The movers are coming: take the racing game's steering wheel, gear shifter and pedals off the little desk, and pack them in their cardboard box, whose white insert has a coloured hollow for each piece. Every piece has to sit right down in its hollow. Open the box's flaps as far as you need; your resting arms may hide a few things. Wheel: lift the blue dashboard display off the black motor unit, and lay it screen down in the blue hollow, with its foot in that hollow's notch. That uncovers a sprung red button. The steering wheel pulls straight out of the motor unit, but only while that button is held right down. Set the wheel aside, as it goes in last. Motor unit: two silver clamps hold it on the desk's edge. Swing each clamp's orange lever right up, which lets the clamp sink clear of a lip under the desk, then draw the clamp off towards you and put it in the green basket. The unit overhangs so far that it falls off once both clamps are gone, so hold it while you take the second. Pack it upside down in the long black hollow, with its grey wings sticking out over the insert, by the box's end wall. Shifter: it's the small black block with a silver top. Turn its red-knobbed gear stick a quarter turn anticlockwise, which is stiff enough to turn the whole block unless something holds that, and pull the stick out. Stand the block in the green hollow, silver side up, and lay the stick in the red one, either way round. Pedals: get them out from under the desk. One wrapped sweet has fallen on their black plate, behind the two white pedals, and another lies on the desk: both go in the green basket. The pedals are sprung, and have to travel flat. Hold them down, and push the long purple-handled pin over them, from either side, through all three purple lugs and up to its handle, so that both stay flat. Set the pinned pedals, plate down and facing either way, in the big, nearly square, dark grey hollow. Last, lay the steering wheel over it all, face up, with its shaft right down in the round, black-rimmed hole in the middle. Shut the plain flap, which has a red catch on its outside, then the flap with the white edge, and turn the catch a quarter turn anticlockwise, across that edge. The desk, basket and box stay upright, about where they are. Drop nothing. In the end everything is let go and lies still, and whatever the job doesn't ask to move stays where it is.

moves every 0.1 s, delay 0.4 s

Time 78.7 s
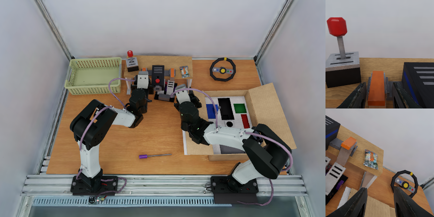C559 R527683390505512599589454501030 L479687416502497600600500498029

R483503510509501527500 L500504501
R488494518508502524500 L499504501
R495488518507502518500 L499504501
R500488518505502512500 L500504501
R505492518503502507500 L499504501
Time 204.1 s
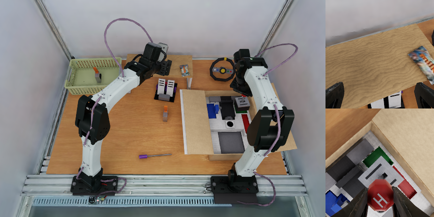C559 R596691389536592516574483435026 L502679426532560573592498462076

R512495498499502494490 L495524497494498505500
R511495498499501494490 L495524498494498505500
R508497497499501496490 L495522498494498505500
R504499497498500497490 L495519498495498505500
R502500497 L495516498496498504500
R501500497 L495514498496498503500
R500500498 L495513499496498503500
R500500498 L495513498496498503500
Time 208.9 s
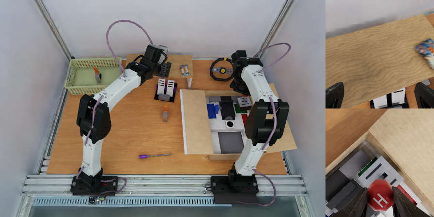C559 R600697393543589512571475434026 L500683425528564571593500464076

R500504499 L499504499
R500504499 L499504499
R499504499 L499503499
R499503499 L499503499
R500503499 L500503499
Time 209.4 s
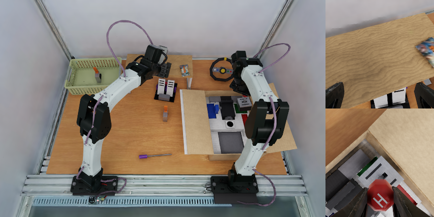C559 R600698393543589512571474434026 L500684425528564571593500464076

R500502499 L500503499
R499502499 L500503499
L500503499
L500503499
L500503499
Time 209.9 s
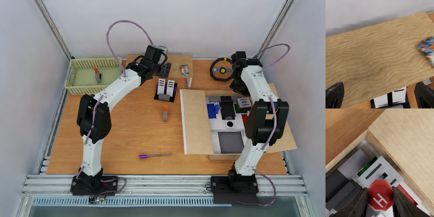C559 R600698393543589512571474434026 L500684425528565571593500464076

L500503499
L500503499
L500503499
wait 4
R500501501 L513492497503499499500
R499503502 L525483494505497498500
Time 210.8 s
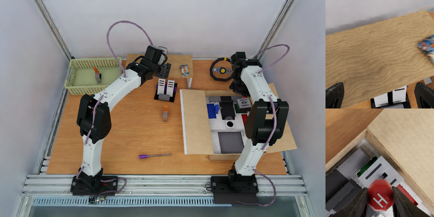C559 R600699393543589511570474434026 L500685425527565571593500464076

R499504503499500500490 L533478492507496498500
R498504504 L541480491510494496500
R497505505 L541483493512492495500
R496504506499499500490 L534488497513491495500
R495501507 L533498500513491494500
R494498508501498500490 L530506502514491494500
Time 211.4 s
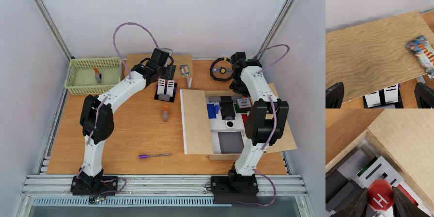C559 R600700393543589511570474434026 L509684421526563573594501465076

R494497508 L527511502513491494500
R494497509501498500490 L518506504510493495500
R494497511 L510496506508495495500
R495498511501498500490 L502485508507496495500
R495498511 L499482507506497495500
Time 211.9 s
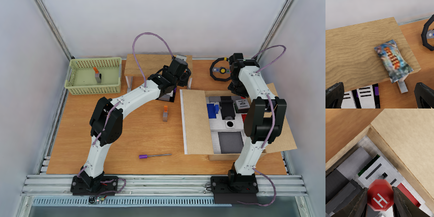C559 R599702393543590509571472435026 L523689417522555580596503471076

R496498510 L499484506505497496500
R496499511501499501490 L499486505504498496500
R497500510 L499487505504498497500
R498500510 L499487505504499497500
R500499506505500505490 L499487504504499497500
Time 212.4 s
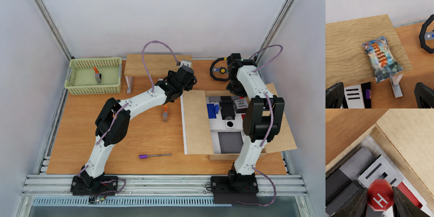C559 R598703394544589509571471436026 L526691417521552583596503474076

R502499504508501507490 L499487504503499497500
R504500501510502510490 L499487504503499497500
R503499501513502512490 L499487504503499497500
R504500500514502514490 L499487504503499497500
R504501500513501513490 L499486504503499497500
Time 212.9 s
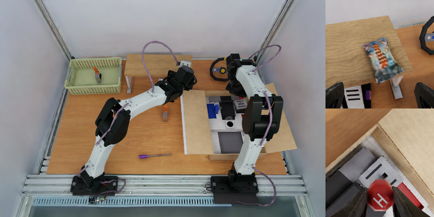C559 R598705395544589508571470436026 L526691417521551583597502474076

R502500502510499511490 L499487504503499497500
R501500503509498509490 L499487504503499497500
R501500502508497509490 L499486504503499497500
R501500502508497508490 L499486504503499497500
R502501501508497509490 L499487504503499497500
